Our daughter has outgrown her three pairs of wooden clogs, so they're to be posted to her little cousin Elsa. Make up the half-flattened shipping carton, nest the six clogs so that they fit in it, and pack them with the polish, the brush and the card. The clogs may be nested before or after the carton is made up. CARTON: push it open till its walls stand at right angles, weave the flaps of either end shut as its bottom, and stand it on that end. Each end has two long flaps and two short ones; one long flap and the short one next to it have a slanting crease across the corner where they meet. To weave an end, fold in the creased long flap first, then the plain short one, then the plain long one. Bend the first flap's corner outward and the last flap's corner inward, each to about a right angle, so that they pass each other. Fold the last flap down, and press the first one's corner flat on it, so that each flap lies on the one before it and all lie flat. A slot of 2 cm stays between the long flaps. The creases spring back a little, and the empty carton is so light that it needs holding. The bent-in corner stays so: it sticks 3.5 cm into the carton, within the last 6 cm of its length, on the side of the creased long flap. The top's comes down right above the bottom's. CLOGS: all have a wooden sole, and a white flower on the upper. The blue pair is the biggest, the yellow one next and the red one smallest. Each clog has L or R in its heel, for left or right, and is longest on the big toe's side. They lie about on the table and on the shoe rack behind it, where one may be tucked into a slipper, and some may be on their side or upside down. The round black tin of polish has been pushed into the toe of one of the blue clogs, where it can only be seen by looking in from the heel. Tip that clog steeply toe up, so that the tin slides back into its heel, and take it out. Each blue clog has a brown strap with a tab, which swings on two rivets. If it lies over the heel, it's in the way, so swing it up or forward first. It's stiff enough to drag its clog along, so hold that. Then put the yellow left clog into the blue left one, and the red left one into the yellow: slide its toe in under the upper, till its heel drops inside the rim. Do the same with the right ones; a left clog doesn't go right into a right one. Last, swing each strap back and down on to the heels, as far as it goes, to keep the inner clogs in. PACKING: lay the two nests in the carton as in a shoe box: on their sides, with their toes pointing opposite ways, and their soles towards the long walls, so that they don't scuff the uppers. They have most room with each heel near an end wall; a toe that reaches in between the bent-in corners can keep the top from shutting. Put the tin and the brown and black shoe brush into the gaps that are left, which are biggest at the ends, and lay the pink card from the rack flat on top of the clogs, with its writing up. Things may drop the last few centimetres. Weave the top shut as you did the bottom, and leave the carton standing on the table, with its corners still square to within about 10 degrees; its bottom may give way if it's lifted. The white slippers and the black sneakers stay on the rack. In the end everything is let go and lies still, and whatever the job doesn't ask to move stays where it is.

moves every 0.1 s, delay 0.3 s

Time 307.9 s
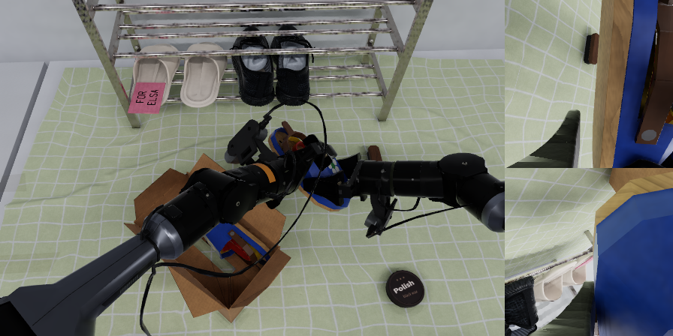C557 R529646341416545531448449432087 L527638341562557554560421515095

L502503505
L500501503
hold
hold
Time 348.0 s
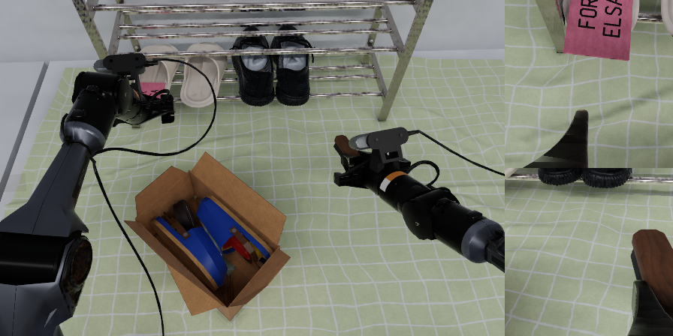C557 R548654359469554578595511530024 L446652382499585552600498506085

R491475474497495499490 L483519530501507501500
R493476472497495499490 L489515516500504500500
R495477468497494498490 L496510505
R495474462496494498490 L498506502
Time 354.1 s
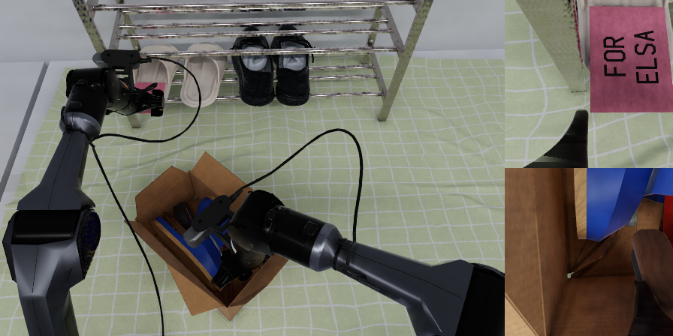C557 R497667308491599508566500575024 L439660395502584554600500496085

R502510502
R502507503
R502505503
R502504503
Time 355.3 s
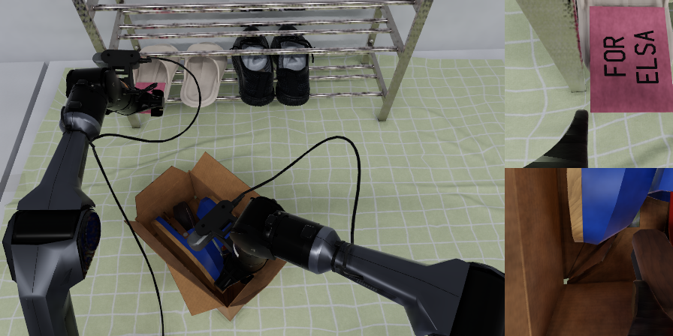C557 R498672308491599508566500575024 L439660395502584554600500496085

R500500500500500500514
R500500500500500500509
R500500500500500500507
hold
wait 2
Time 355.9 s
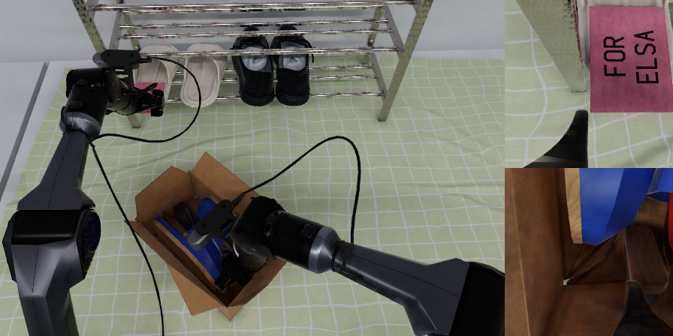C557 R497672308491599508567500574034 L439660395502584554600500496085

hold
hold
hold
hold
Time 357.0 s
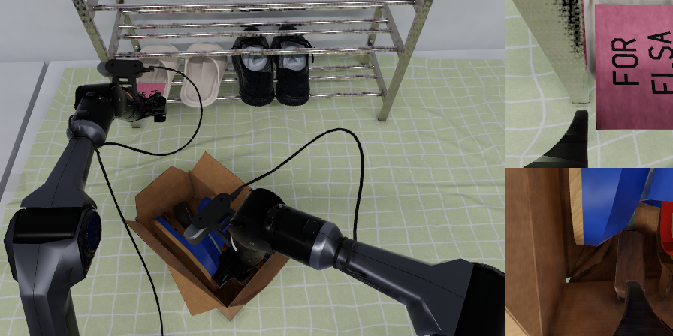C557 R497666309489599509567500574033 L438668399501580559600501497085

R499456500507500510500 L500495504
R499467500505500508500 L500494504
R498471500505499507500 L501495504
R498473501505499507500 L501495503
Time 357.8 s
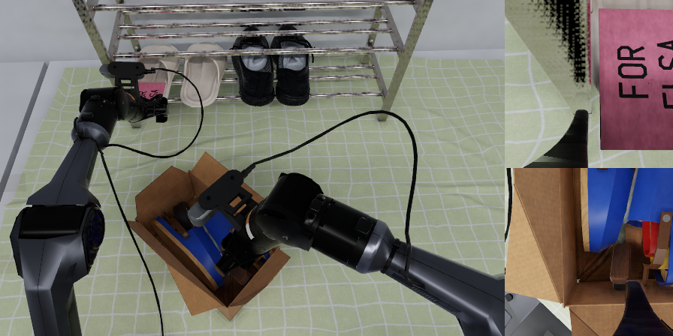C557 R496647309474595518567504574033 L438670401501579561600501497085

R498480501504499505500
R498479500504499505500
R498479500504499505500
R498482500504499504500
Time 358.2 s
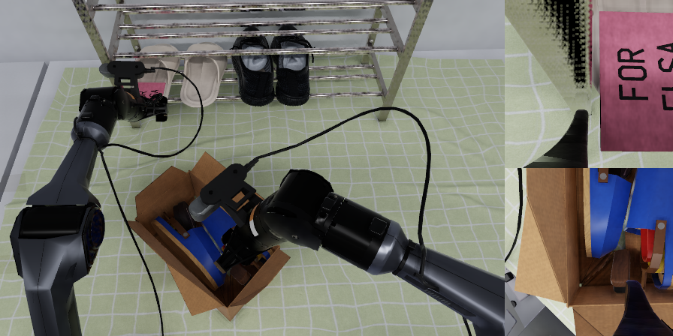C557 R496642309470593520567506574033 L438670402501579562600501498085

R498485500503499504500 L500500500500500500460
R498487500503499503500 L500500500500500500460
R498489501503499503500 L500500500500500500460
R498490500502499502500 L500500500500500500460
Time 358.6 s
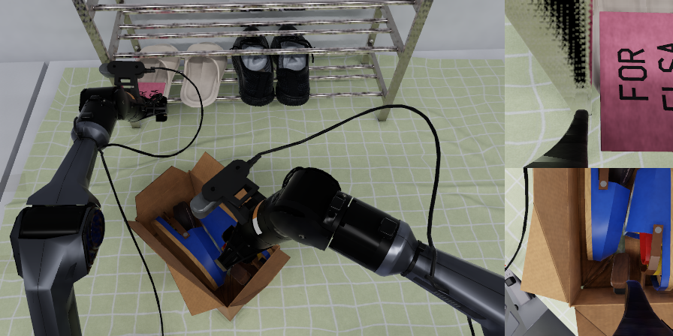C557 R496640309468592522567506574033 L438670402501579562600501498078

R498490500502499502500 L500500500500500500460
R499491500 L500500500500500500460
R500494500
R500497500
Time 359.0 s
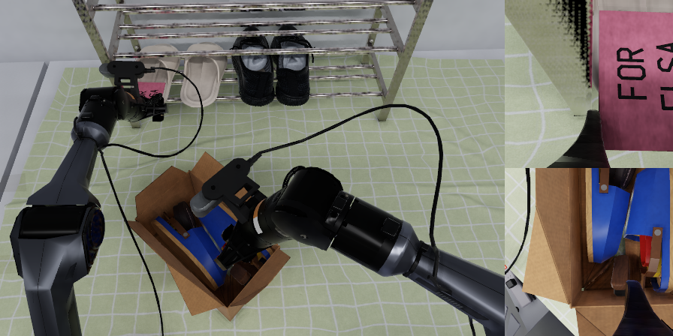C557 R496639309467592522567507574033 L438670402501579562600501498071

hold
hold
hold
R501502500
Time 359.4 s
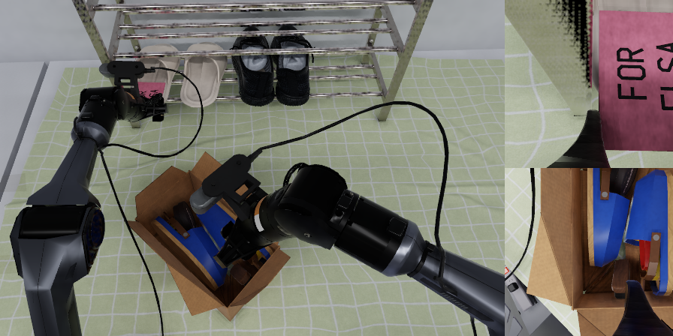C557 R495636310465591523567507574033 L438670402501579562600501498071

R501502500
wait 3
R516502501501505500540 L501498493
R530503503503509500540 L501495486
R541504504504512501532 L501492479
R532502506504511502513 L500490482
R532502508504511502500 L501488476
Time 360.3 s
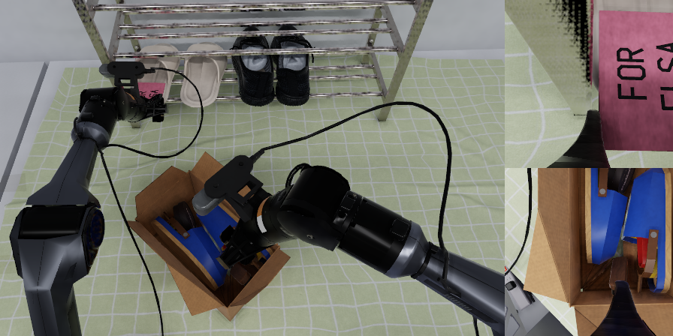C557 R498637309466591524567505574057 L438670401501579561600501498071

R535502508504512502500 L501486469
R542503508504513502500 L501485462
R533502507503511503500 L502486470
R533503507504511503500 L503483471
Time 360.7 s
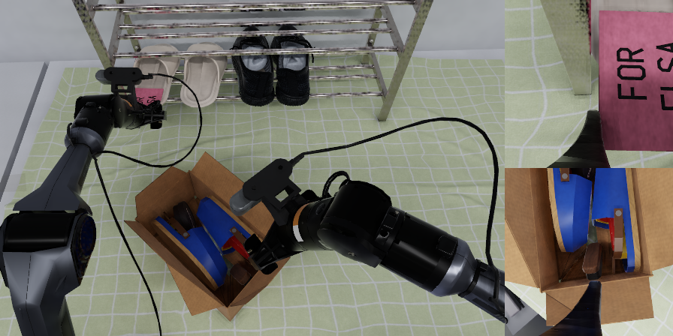C557 R510637310469590532575502566080 L438668394501579561600501498071

R535504507504512503500 L504480469500501500490
R541504507504513502500 L505476465
R532503506504510502500 L506480472
R533503506504510502500 L507480472498502500490
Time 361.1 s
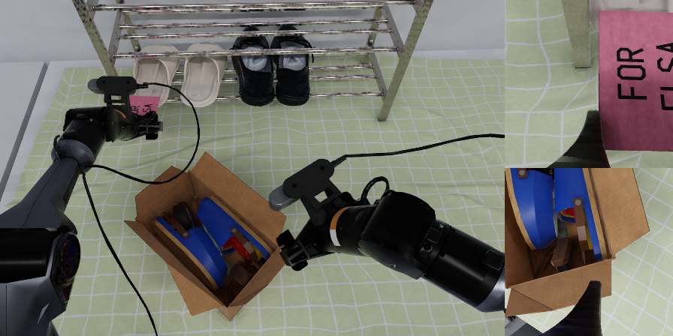C557 R522638312472588538582501557080 L438663384500579561600501498071

R536504507504511502500 L508478469497502500490
R542504507504513502500 L509475465497502500490
R532503506503511502500 L508479471498502500490
R533503506504511502500 L508480471497502500490
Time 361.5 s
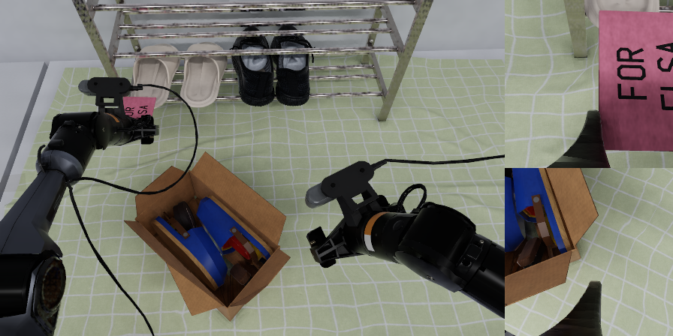C557 R534639314477586545588499547080 L439656376501578562600501498071

R536504506504511502500 L508480468496502500490
R542505506505513502500 L509476464496502500490
R532504505504510501500 L508481470497502500490
R532503505504510501500 L511485469496503500490
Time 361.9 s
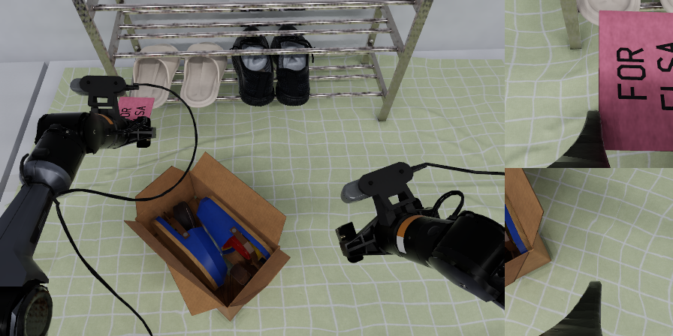C557 R546639315482584551593499536080 L440647368502579562600501497071

R536504506504511502500 L514488465495505501490
R542504506504512502500 L517487460495506501490
R532504505503509501500 L514489467496505501490
R531504504503509502500 L517494468495506501490
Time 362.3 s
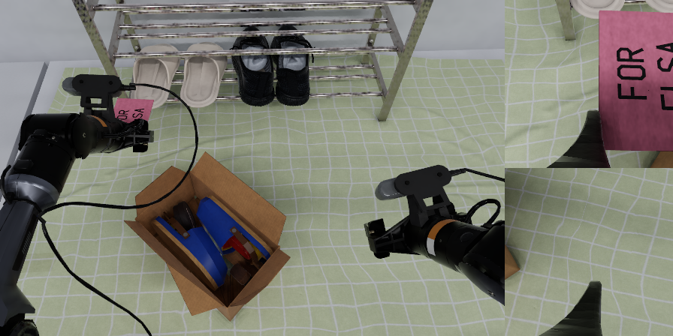C557 R560640317489582557597498522080 L444639358503580560600501494071

R534505504504510502500 L521498465494507501490
R540506505504511502500 L525500460493508502490
R529505504504508502500 L520500467494507501490
R529504504504508503500 L520502468494507501490
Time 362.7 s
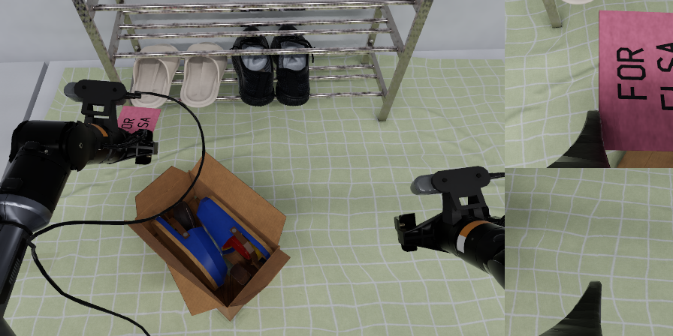C557 R571640319495580560599497512080 L448635350506581558599501489071

R533504505504510503500 L522503466494508502490
R540504505505511503500 L526504461493509502490
R530504504504508502500 L520503468494507502490
R515502503503504502500 L520503467494507502490
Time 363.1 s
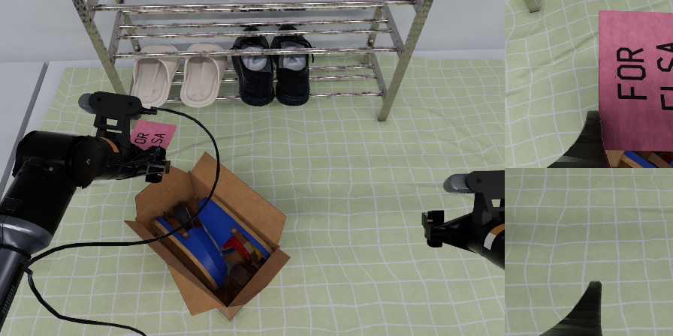C557 R584642320501577563600498501080 L455634341509584554598501481071

R503501503502502502500 L522503464494508502490
R500501502 L524504461494509502490
R500501502 L518504469494507501490
R500501502 L515504473495506501490
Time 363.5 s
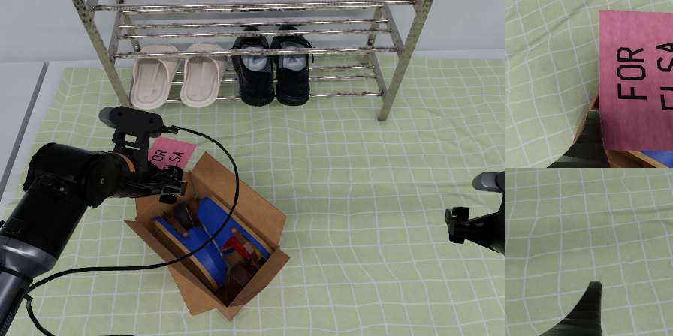C557 R592642321506576565600499492080 L463634332512586549596502473071

R500501502 L513504475495505502490
R500501502 L512503476495505502490
R500501501 L509503479496504502490
L507503481496504502490
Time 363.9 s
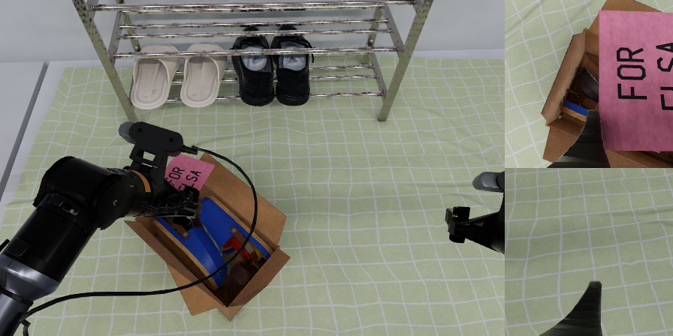C557 R593642321506576565600499492080 L470634324516588544594501465071

L506503484497503501490
L504503485497503501490
L504503486497503501490
L504503486497503502490
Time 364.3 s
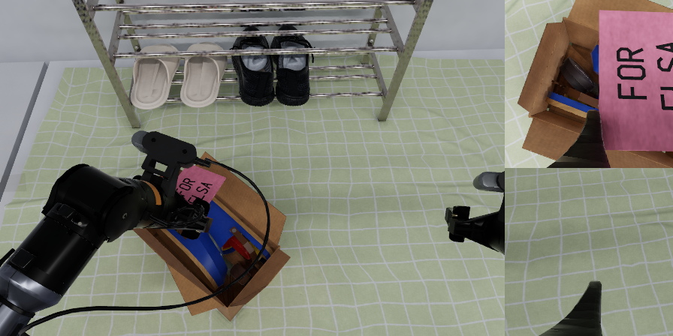C557 R593643322506575566600500492080 L474634319517590541592501461071

L504503485497502502490
L502503488497502501490
L499502491
L498503493
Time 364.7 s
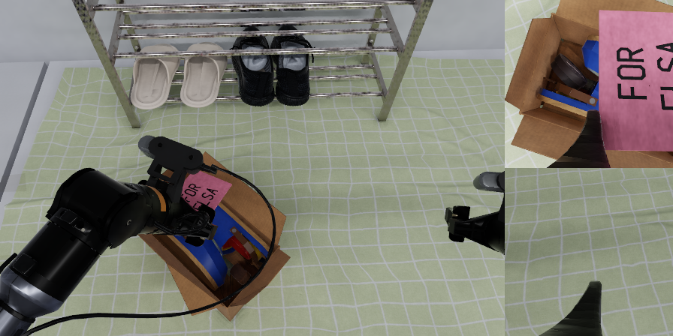C557 R593643322505575566600500492080 L476634317518590540591501458071

L498503493
L498502493
L498503493
L499502494
L500502496
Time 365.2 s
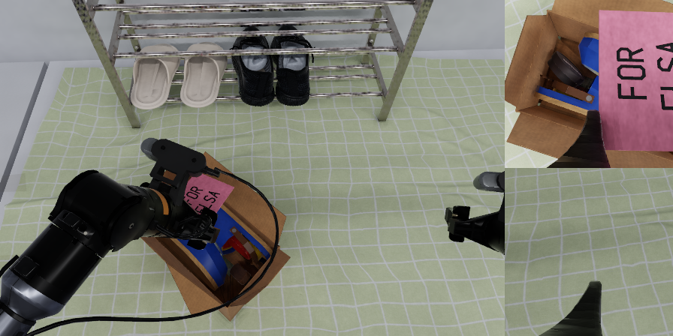C557 R593643322505575566600500492080 L477634316517590539591501458071

L500501498
hold
hold
hold
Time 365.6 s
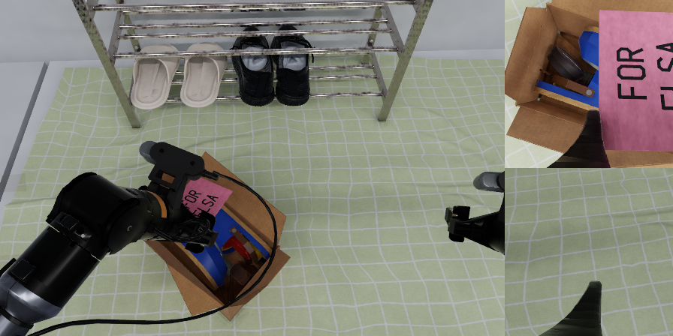C557 R593643322505575566600500492080 L476634315517591538591501458071

hold
L501515502
L502530503
L503532505
L504533507502499499490
